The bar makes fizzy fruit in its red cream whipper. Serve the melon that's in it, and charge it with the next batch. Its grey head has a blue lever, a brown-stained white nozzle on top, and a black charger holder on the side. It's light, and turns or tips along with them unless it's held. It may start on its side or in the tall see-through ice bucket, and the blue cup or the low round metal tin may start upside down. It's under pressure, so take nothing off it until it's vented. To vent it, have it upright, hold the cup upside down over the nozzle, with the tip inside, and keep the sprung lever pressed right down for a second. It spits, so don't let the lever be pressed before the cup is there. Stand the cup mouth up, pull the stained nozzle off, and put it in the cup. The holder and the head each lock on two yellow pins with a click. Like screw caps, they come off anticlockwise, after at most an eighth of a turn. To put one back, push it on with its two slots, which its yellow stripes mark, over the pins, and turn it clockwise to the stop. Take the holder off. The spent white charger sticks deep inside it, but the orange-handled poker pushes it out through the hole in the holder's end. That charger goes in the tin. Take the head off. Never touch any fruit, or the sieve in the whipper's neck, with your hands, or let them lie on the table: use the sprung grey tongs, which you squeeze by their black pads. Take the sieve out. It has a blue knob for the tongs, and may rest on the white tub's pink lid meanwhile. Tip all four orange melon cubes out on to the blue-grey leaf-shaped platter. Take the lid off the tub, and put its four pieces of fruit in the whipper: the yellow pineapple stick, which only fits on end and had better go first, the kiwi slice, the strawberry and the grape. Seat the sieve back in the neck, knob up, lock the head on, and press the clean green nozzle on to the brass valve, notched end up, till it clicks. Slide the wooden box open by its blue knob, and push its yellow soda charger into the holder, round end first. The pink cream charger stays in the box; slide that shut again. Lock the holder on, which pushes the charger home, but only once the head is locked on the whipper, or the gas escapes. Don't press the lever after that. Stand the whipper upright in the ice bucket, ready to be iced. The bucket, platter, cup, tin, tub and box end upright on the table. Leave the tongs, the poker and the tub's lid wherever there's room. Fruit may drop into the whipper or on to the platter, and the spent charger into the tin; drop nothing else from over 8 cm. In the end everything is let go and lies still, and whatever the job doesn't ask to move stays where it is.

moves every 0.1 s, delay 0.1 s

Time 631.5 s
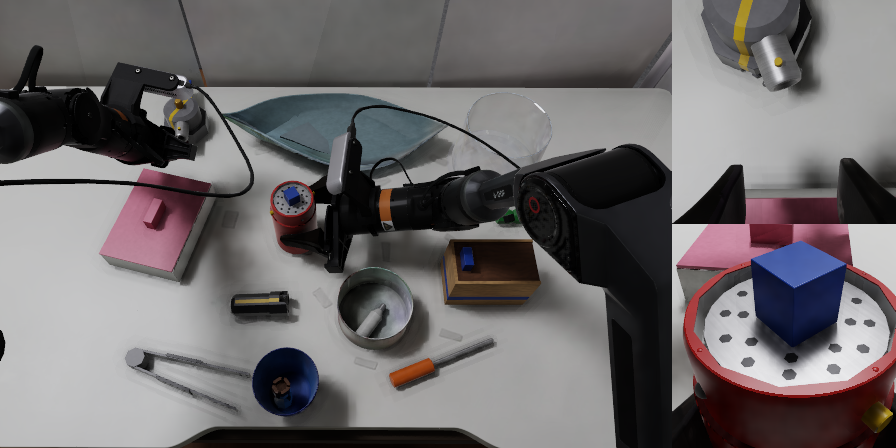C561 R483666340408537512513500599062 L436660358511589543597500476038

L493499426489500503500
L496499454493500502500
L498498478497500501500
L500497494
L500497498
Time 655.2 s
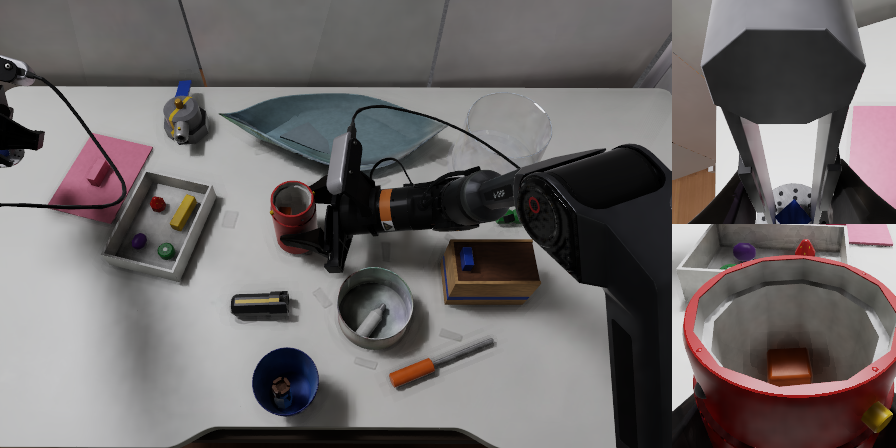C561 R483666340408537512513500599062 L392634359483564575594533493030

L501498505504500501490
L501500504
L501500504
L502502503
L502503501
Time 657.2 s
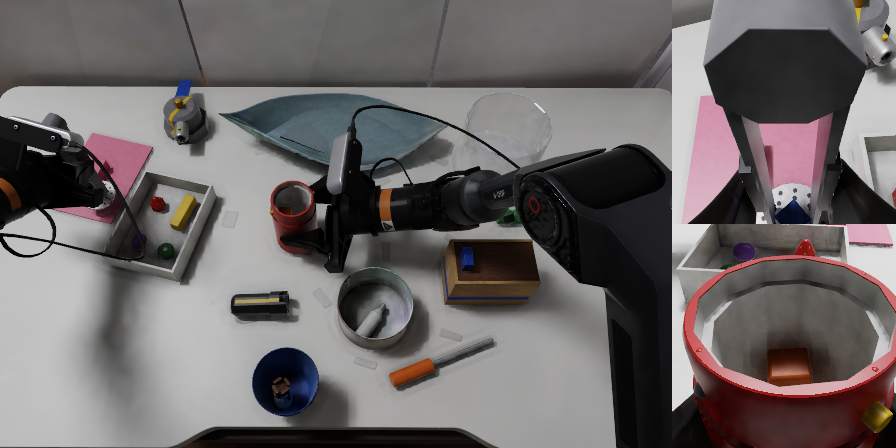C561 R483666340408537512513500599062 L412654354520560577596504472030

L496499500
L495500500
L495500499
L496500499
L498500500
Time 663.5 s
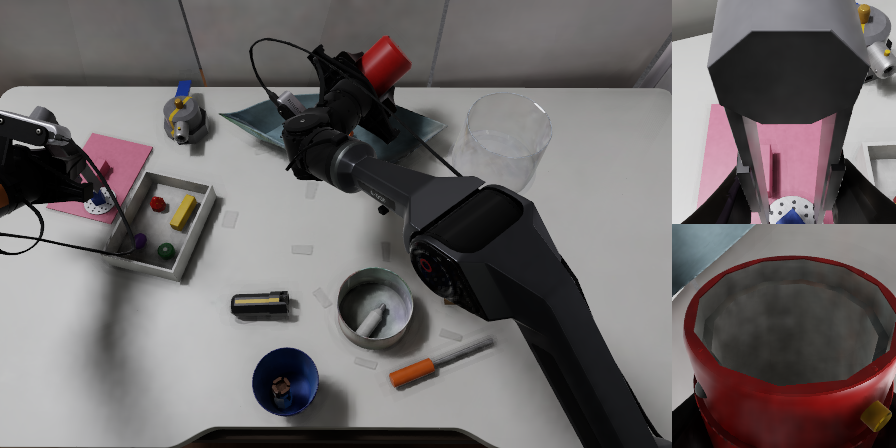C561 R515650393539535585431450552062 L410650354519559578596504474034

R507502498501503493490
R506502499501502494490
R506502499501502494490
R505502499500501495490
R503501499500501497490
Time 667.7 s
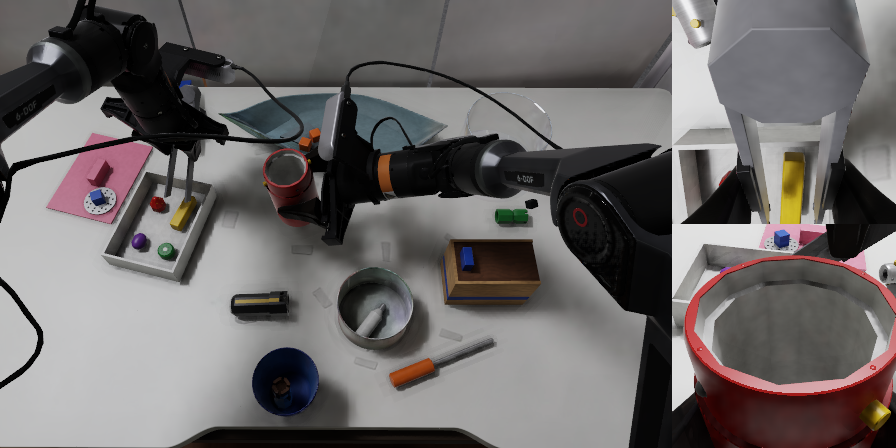C561 R484659341411544512512496599062 L446655360502599513596502473033

R500528493497501510490
R499512498498502509490
R500502500498502507490
R501502500497502505490
R501502500497502504490
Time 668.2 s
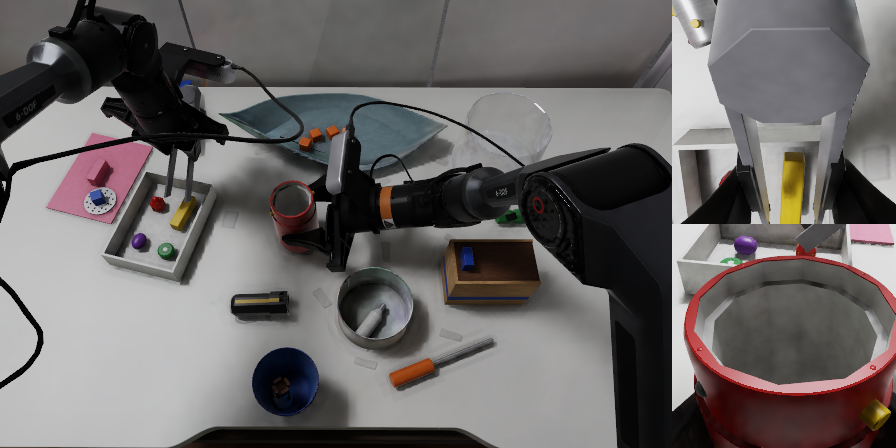C561 R484666340409539512511497599062 L446655360502599513596502473033

R501502500497503503490
R501502500497503503490
R501502500497502503490
R501502499497502503490
R501501498
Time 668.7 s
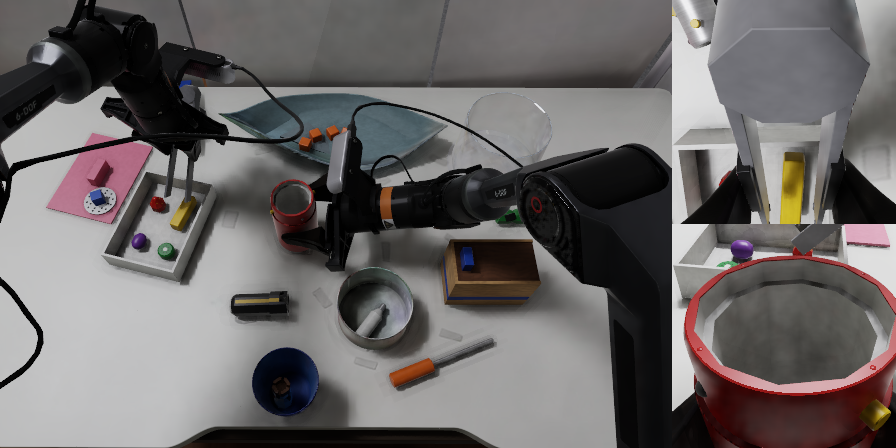C561 R484666340408537513513498599062 L446655360502599513596502473033

R501501498
R501501498
R501501498
R501501498
R500501498
R500501498
hold
L501506498
L501513496
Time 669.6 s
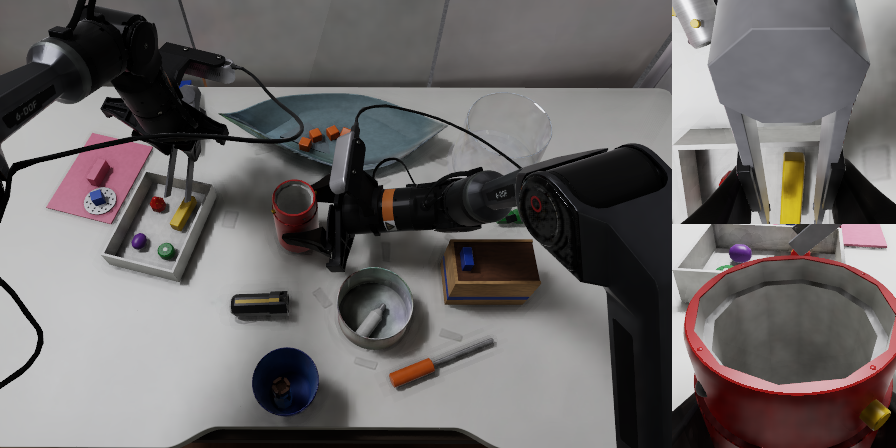C561 R484666340408536513514499599062 L446655360502599513596502473033

L501520495498500500500
L501525497
L500522499
L500518499
L500511500
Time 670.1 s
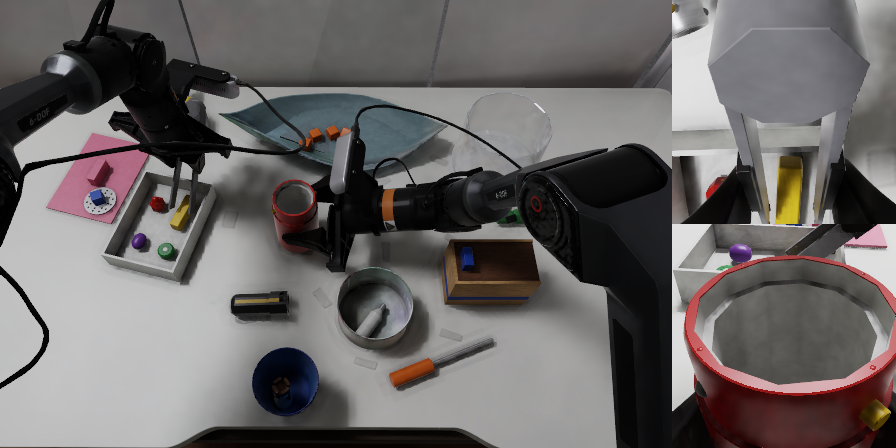C561 R484666340408536513514499599062 L446662359501599511596501473033

L500507500
L500504500
L500503500
L500503499
L500503499
L500503499
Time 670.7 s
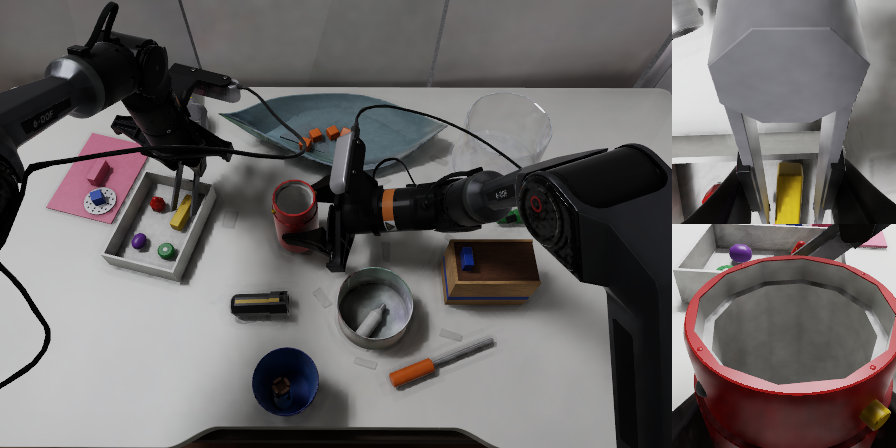C561 R484666340408536513514499599062 L446664359502599511596501473033

hold
hold
hold
L500500500500500500488
L500500500500500500488
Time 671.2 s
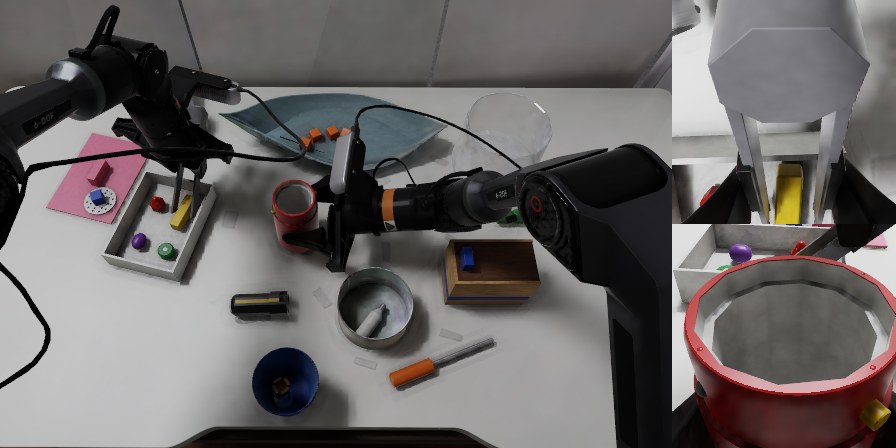C561 R484666340408536513514499599062 L446664359502599511596501473029

L500500500500500500493
L500500500500500500494
L500500500500500500495
L500500500500500500495
L500500500500500500505
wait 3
L500489500
L499478500
L500465500501500500500
L502454501503500499500
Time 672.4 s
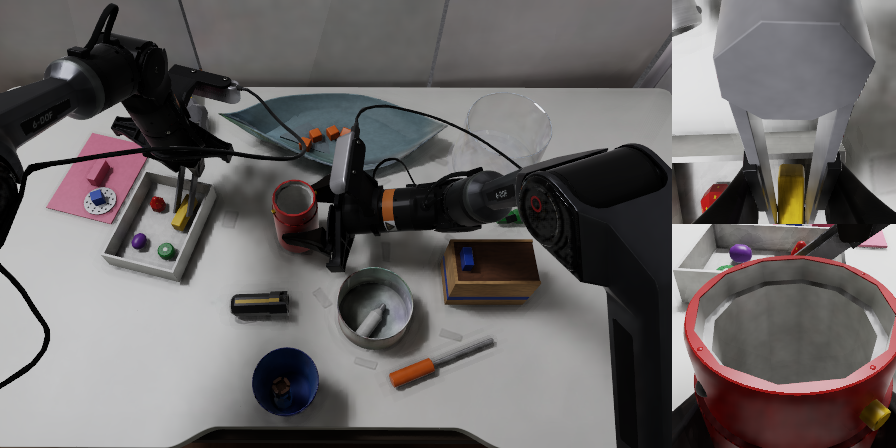C561 R484666340408536513514499599062 L446661359502599511596501473027

L513449506515503497500
L524449510525506494500
L536446509536510491500
L542444509542512489500
L544438499545514486500
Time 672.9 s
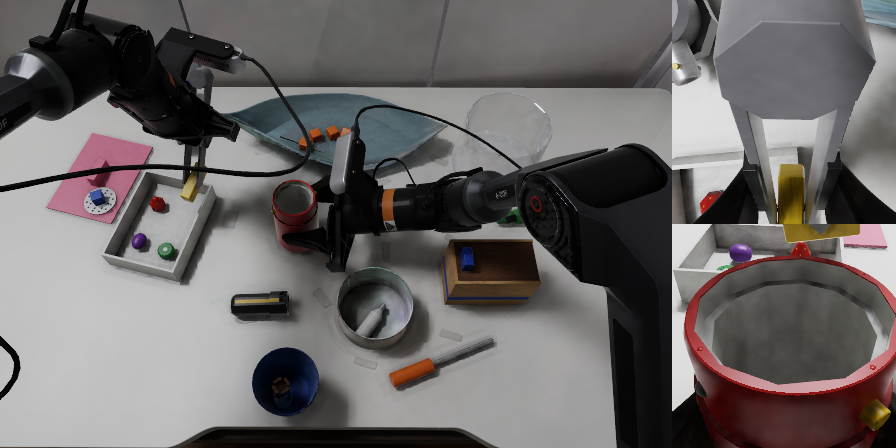C561 R484666340408536513514499599062 L457643360513590541593503464027

L545433492546514483500
L545437480541512477500
L546442471536509472500
L542460463529509472500
L539475458524510472500
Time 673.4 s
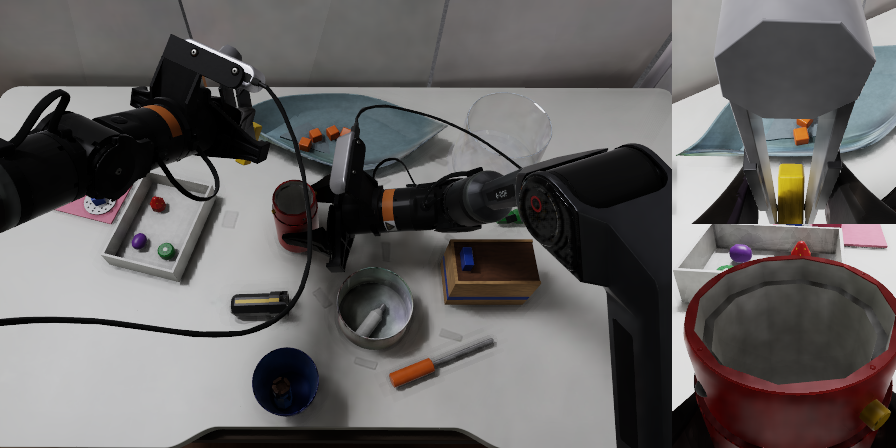C561 R484666340408536513514499599062 L475624350543551575587498451027

L532487456522516484500
L525491456523519493500
L516489471518514498500
L510488485512508499500
L505488496506503499500
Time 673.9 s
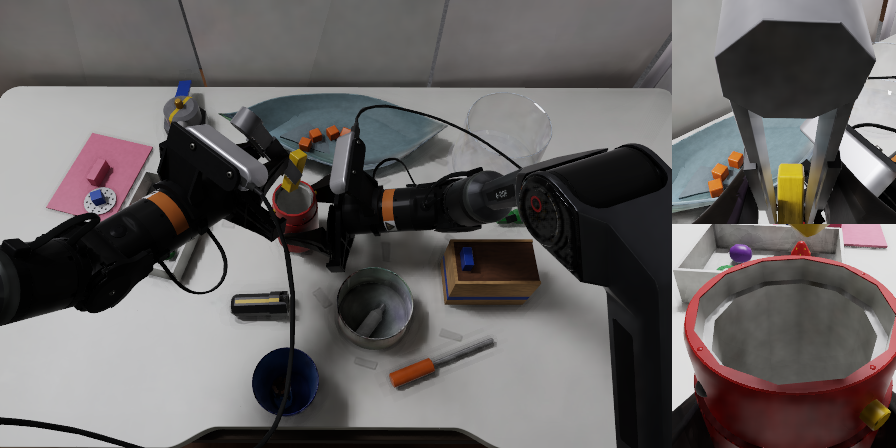C561 R484666340408536513514499599062 L484623336562528573576501435027

L502489500504501499500
L502491500503501499500
L502492500503501499500
L502493500
L501495500
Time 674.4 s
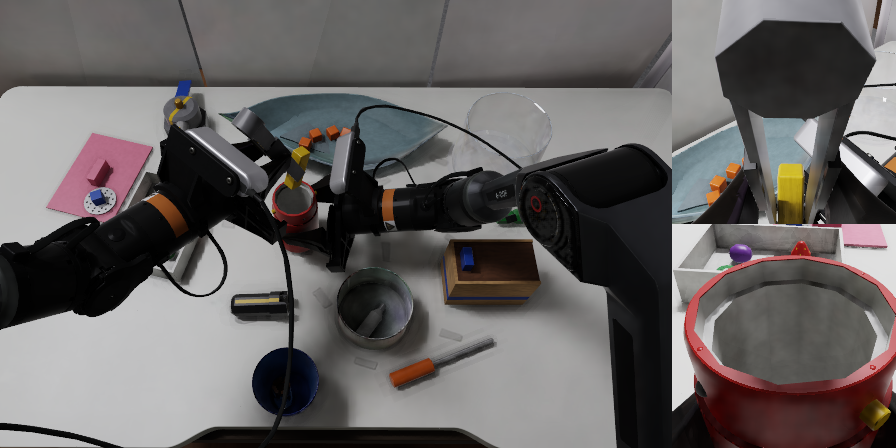C561 R484666340408536513514499599062 L484622336562526574576502435027

L501497500
L501498500
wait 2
L500504500
L499508500
L498514500500500499500
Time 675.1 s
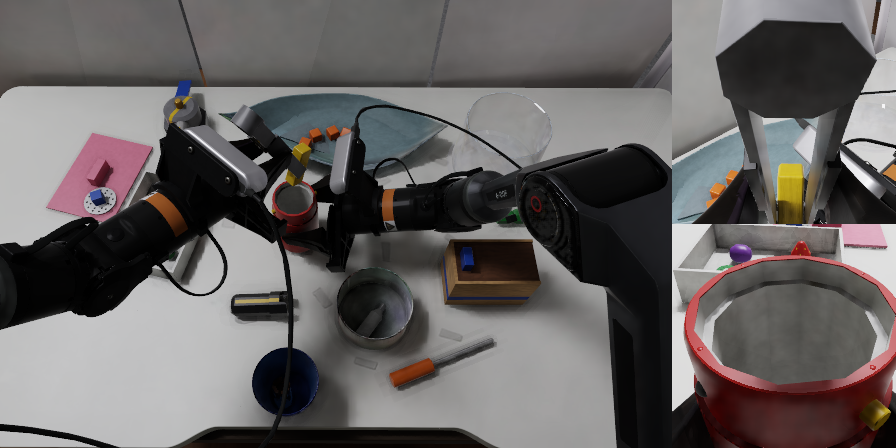C561 R484666340408536513514499599062 L484620336563523574576502435027

L496522500
L495528501
L495529501498499500500
L496530502
L496531502
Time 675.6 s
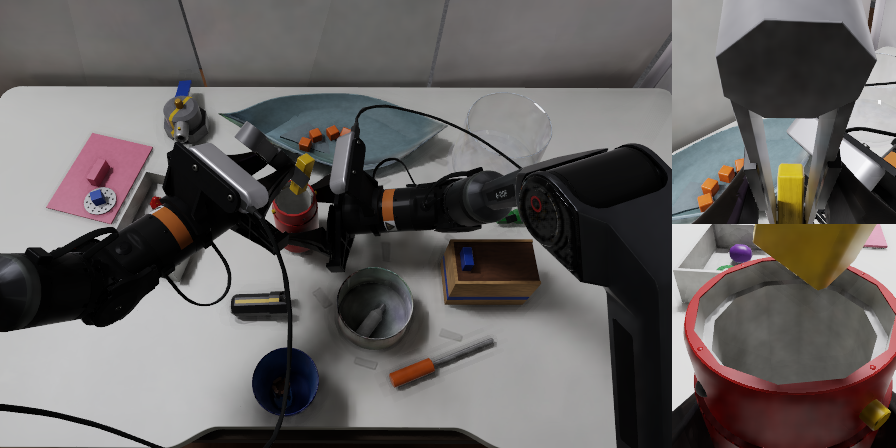C561 R484666340408536513514499599062 L485628335565522573575501433027

L496529502
L495527503
L494520503
L494513503
L493510502498498500514
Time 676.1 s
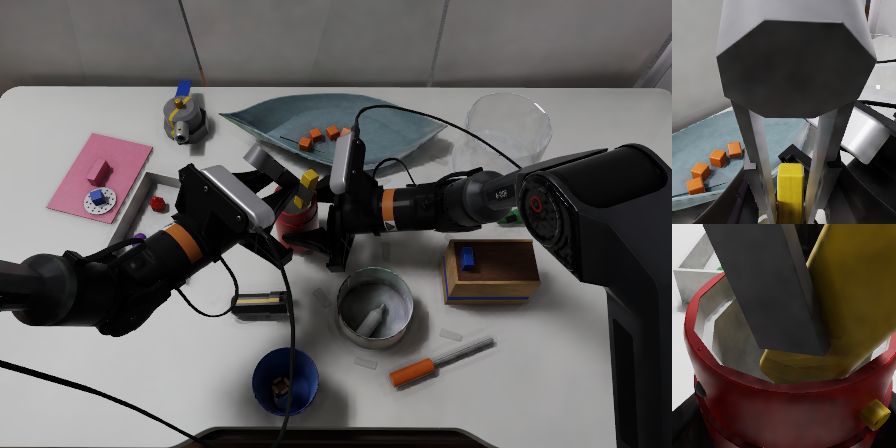C561 R484666340408536513514499599062 L486635335566522572574502433027

L494509502498498500506
L494509502498498501500
L494509501497498501494
L495507501498498501500
L496504501
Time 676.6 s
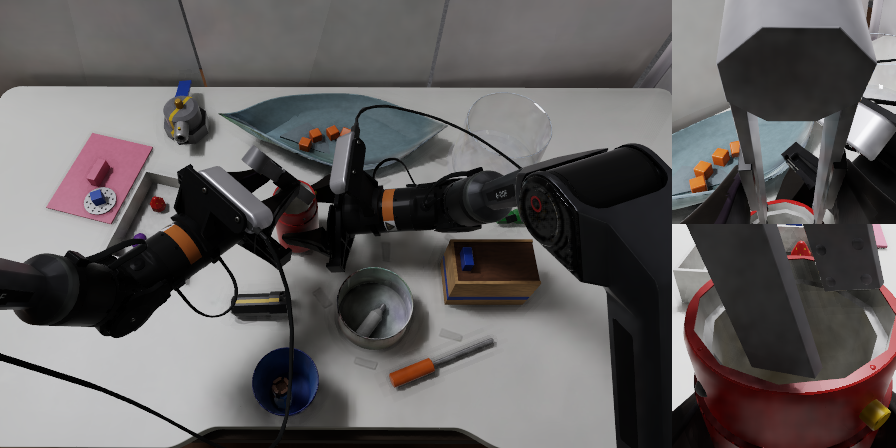C561 R484666340408536513514499599062 L485636335565522573574502433033

L497494500
L498484500
L497479500498500502500
L496478500498501504500
L486480503496502512500
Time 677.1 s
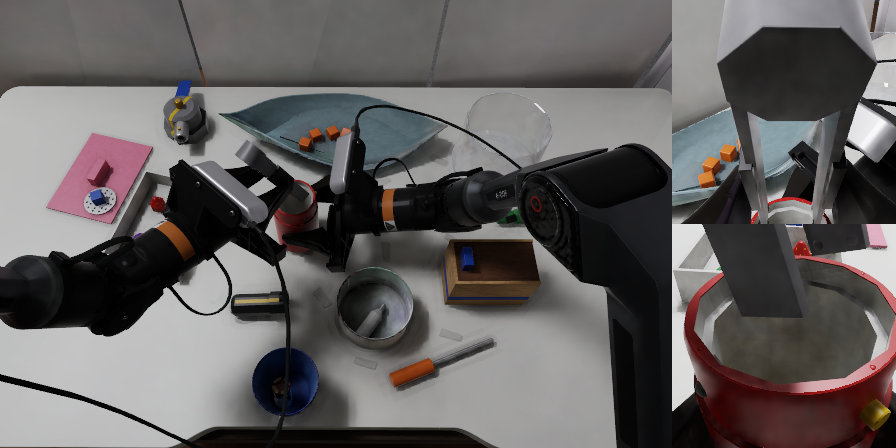C561 R484666340408536513514499599062 L482632335563525574576501435033

L476482504495504519500
L463492510489497523500
L455501515485489523500
L454515516476478519500
L456523514470471514500
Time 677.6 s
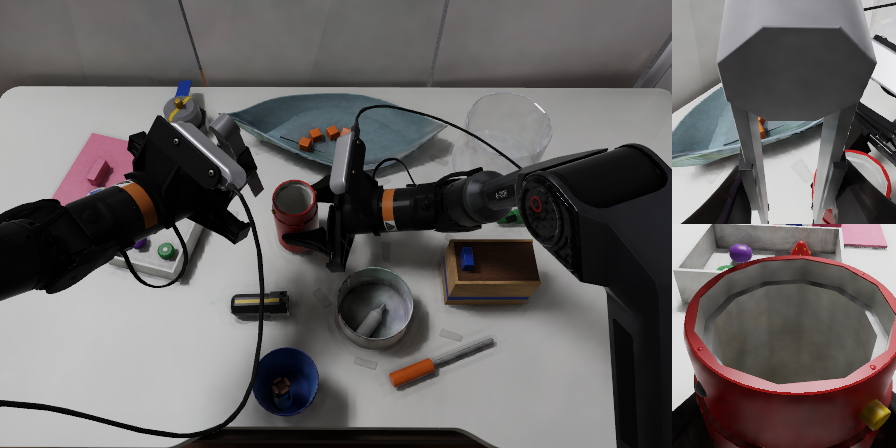C561 R484666340408536513514499599062 L469631339548553570578511439033

L458528506467466509500
L460532498466464505500
L455539493470459501500
L448543493474455499500
L445540495480455499500
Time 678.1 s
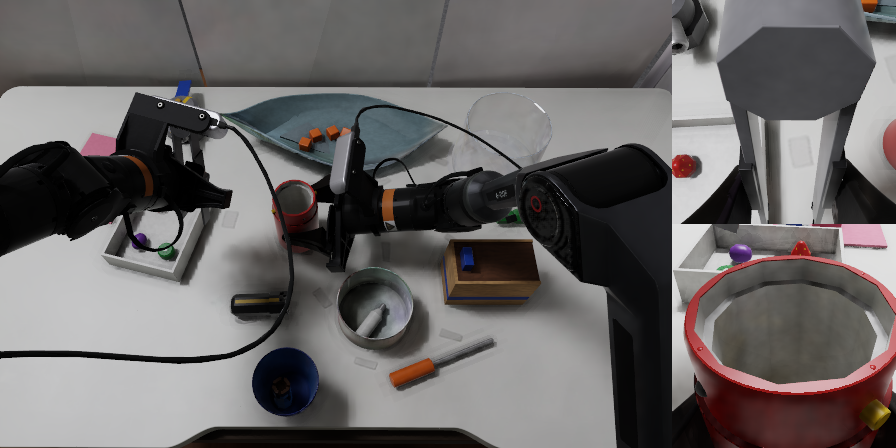C561 R484666340408536513514499599062 L451645338510584554599499484033

L445534497485458500500
L464518499492473501500
L481506501497486501500
L493498503500496502500
L497496504
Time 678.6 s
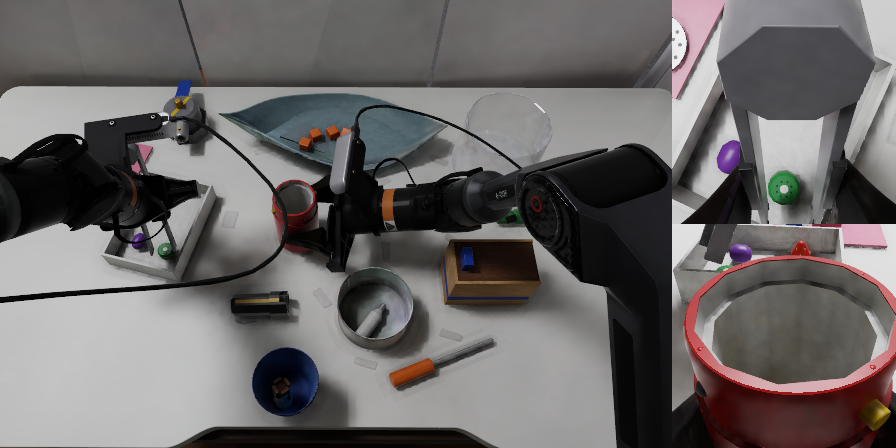C561 R484666340408536513514500599062 L438655337493590543598498520033

L497496504
L498496503
L498497502
L499498501
hold
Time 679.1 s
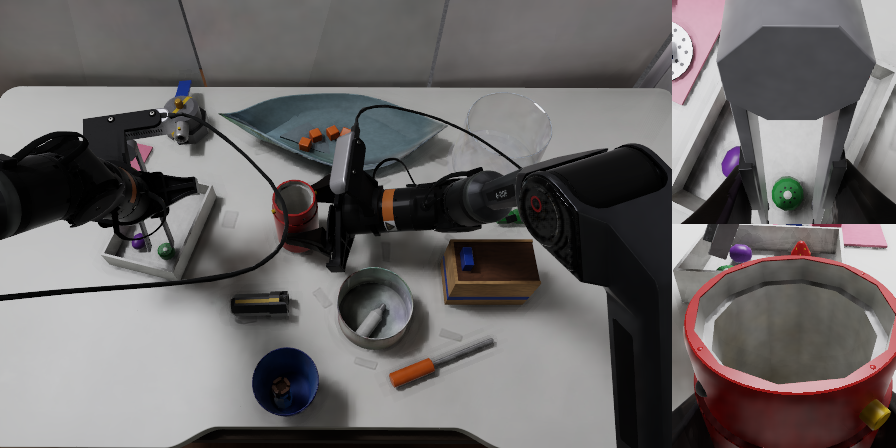C561 R484666340408536513514500599062 L437654338491590543598500521033

hold
hold
hold
L501505501499500500500
L501509502499499499500
L501514502
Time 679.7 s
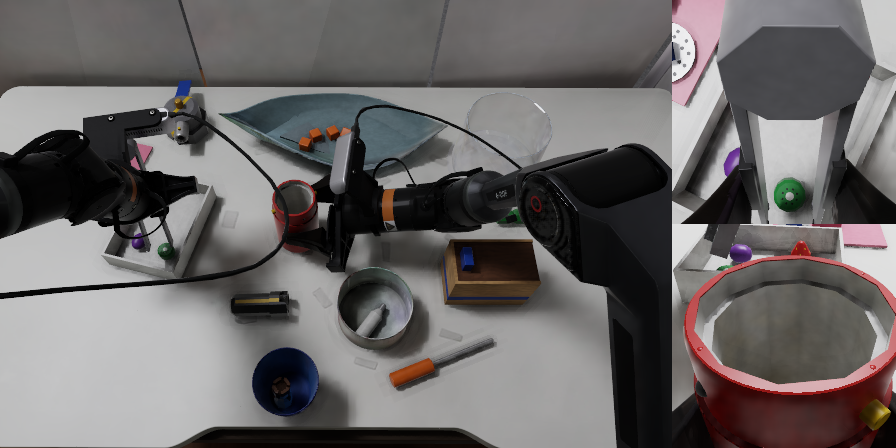C561 R484666340408536513514500599062 L437655338490590542598501521033

L501516503
L501515503
L501514501
L500510499
L499506498
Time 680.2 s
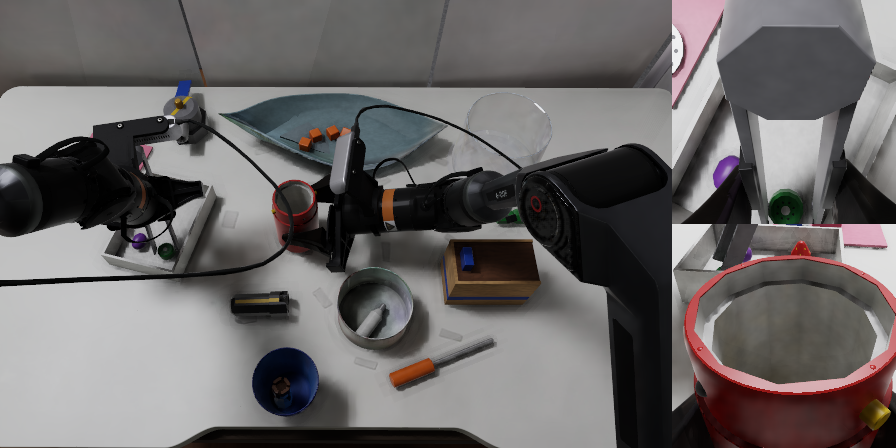C561 R484666340408536513514500599062 L438660339490590542598500522033

L499504498
L499504497
L499504497
L499504497
L500503498
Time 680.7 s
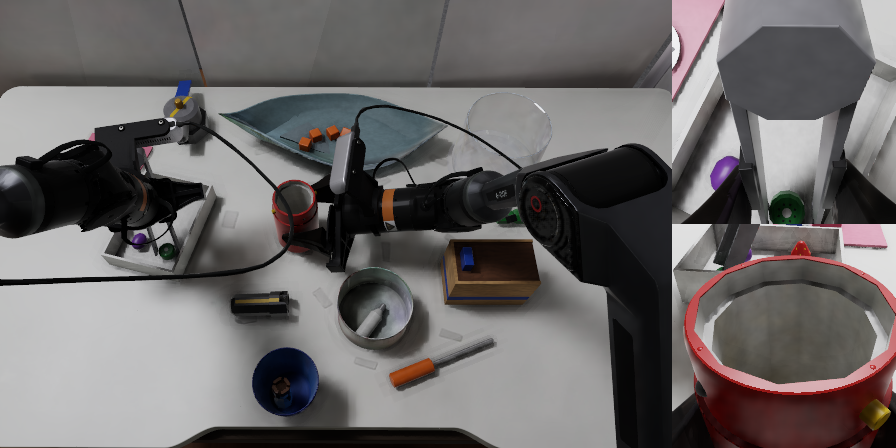C561 R484666340408536513514500599062 L438660339491590542598500522033

hold
hold
hold
L499500499499500500491
L499500499499500500491
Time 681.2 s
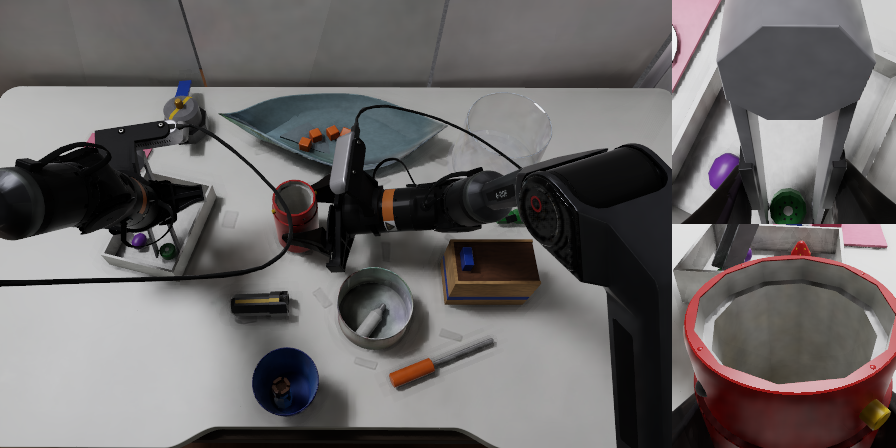C561 R484666340408536513514500599062 L438661339491590542598499522031

L500500500499500500494
L500500500500500500494
L500500500500500500494
L500500500500500500504
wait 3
L500492500
L500483500
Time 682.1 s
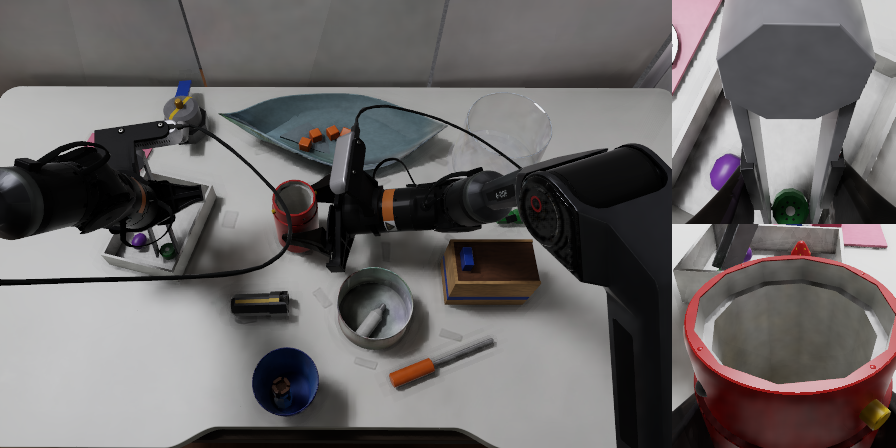C561 R484666340408536513514500599062 L438661339492590542598499521031

L500473500
L499463502
L500463502
L500466502
L500476502
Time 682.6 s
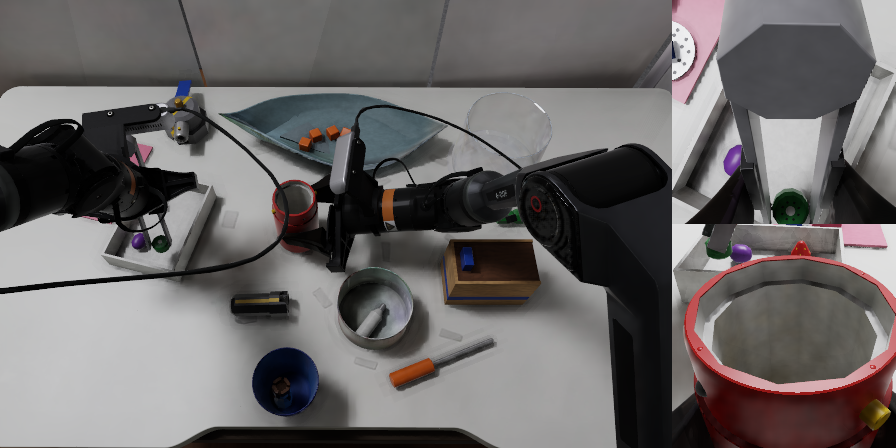C561 R484666340408536513514500599062 L438651338491591541598500521031

L500485502
L500491502
L500492502
L500492503
L500492503
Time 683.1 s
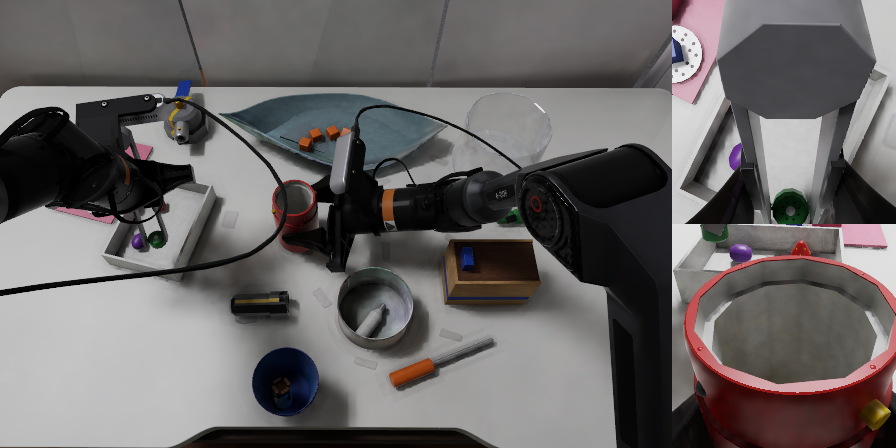C561 R484666340408536513514500599062 L437649338491591541598500521031

L500493503
L500496502
hold
hold
hold
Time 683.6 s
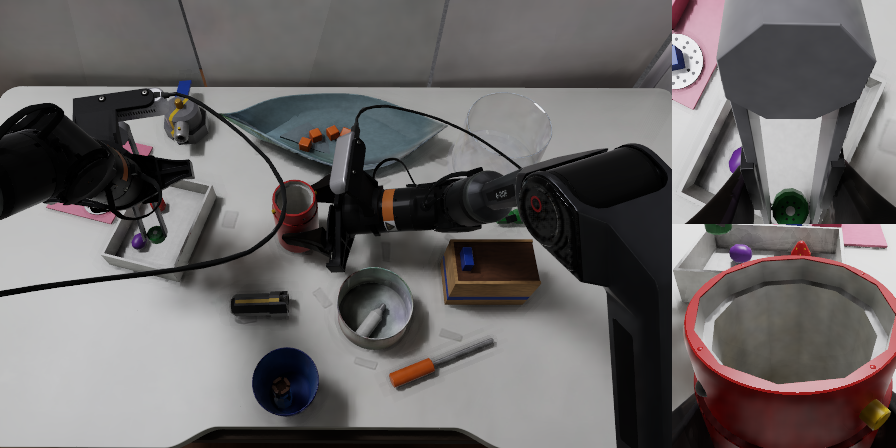C561 R484666340408536513514500599062 L438647338491590542598500521031

L509491513509506500500
L518481525517512500500
L535470534526522497500
L549465535530529495500
L563465521528535493500
L571467508525538492500
